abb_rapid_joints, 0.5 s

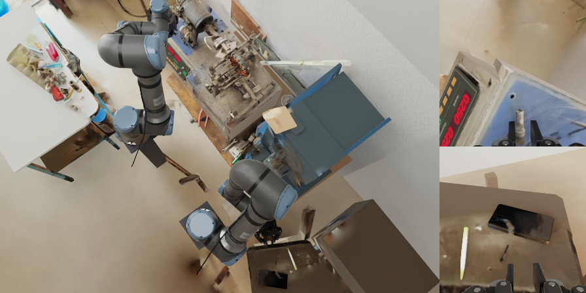R joints -78 -125 -153 -29 52 140, 201 -543 -96, -33 -70 -63, -91 42 0, 24. L joints -38 -110 -120 -32 84 -68, 455 599 20, 17 5 -98, 85 49 17, 19. Camera 42 -352 1831, 13 17 -98, 80 -59 0
T_ROB_R: MoveAbsJ [-77.8,-124.7,-153.3,-28.8,51.7,139.9], vmax, fine, tool0;
T_ROB_R: g_MoveTo 23.7;
T_ROB_L: MoveAbsJ [-38.1,-109.9,-120.3,-31.8,83.7,-68.5], vmax, fine, tool0;
T_ROB_L: g_MoveTo 19.1;

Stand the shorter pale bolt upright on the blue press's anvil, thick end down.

T_ROB_R: g_MoveTo 23.6;
T_ROB_L: MoveAbsJ [-38.1,-109.9,-120.6,-31.8,83.7,-68.5], vmax, fine, tool0;
T_ROB_L: g_MoveTo 18.7;
